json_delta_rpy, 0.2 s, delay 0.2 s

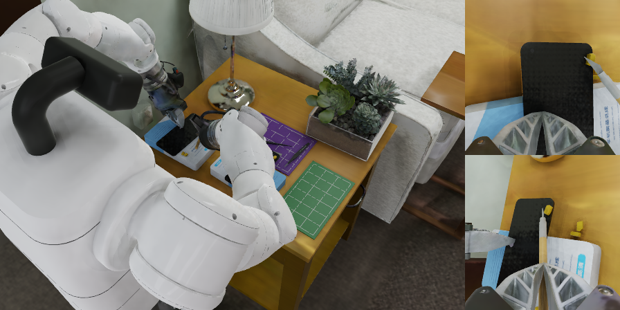R 477 219 70, 26 65 -71, 19 -76 -62, 7. L 498 318 43, 13 -35 -93, -6 -94 35, 0. Camera -199 -396 1089, 51 38 -77, 60 -80 0

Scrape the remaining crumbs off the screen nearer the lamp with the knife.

{"right": {"position": {"x": -1.2, "y": -1.1, "z": 10.1}, "rotation": {"roll": 0.0, "pitch": 0.1, "yaw": 0.0}, "grip": 0.00}}
